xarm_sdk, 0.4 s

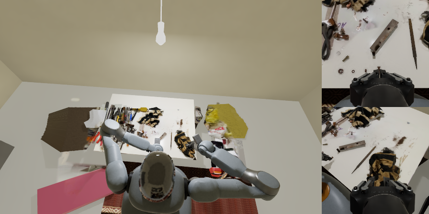R 376 -210 135, 40 30 -87, 59 -81 0, 24. L 342 33 29, 34 0 -94, 0 -100 0, 4. Camera -120 -14 1376, 56 3 -83, 8 -100 1
right.set_servo_cartesian([376.5, -209.7, 135.0, -179.8, -29.8, 36.2])
right.set_gripper_position(200)
left.set_servo_cartesian([341.7, 32.7, 29.5, -179.8, -20.0, -0.2])
left.set_gripper_position(35)

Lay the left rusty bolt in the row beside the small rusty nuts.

right.set_servo_cartesian([376.5, -209.5, 135.2, -179.8, -29.8, 36.2])
right.set_gripper_position(204)
left.set_servo_cartesian([341.8, 31.9, 17.0, -179.8, -20.1, -0.1])
left.set_gripper_position(0)
